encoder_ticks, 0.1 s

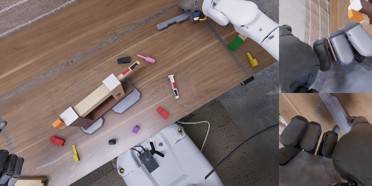R joints -1 -42 -54 -51 -57 8 26, 702 -461 51, -2 -27 -96, -98 18 -3, 22, tips -21 -149 234, -17 -174 233, -4 -138 138, 19 -142 130, 32 -145 124. L joints 71 55 -26 -122 -101 44 24, 552 264 361, 50 -85 15, 46 12 -88, 62, tips -56 133 232, -54 204 232, -18 138 131, 4 142 127, 22 145 123. Camera 386 2 768, 18 -11 -98, -54 -84 0
2032,1565,1435,1467,1399,2134,2343,22,-21,-149,234,-17,-174,233,-4,-138,138,19,-142,130,32,-145,124,2861,2675,1756,656,897,2549,2324,62,-56,133,232,-54,204,232,-18,138,131,4,142,127,22,145,123

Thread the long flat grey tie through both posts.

1948,1478,1461,1225,1412,2039,2413,0,-21,-148,234,-17,-174,233,-4,-138,138,19,-142,130,32,-145,124,2863,2674,1769,680,1027,2523,2171,23,-46,151,227,-45,180,228,-18,138,131,4,142,127,22,145,123
